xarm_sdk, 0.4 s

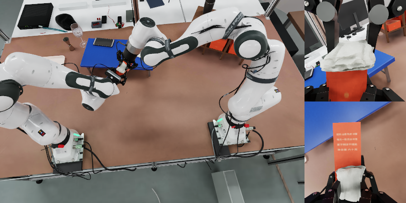R 332 117 291, 2 46 -89, -56 -73 -39, 37. L 363 131 223, 82 -49 -28, -56 -75 -34, 50. Camera -320 -10 1136, 43 -3 -90, -10 -99 -2
right.set_servo_cartesian([332.1, 117.1, 291.0, -156.4, 14.0, -31.4])
right.set_gripper_position(353)
left.set_servo_cartesian([363.1, 131.4, 223.2, -129.8, -63.7, -84.0])
left.set_gripper_position(474)

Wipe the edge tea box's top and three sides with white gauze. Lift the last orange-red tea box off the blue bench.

right.set_servo_cartesian([364.4, 103.1, 282.3, -155.8, 13.2, -31.8])
right.set_gripper_position(0)
left.set_servo_cartesian([364.8, 126.3, 227.5, -128.6, -64.0, -85.3])
left.set_gripper_position(101)
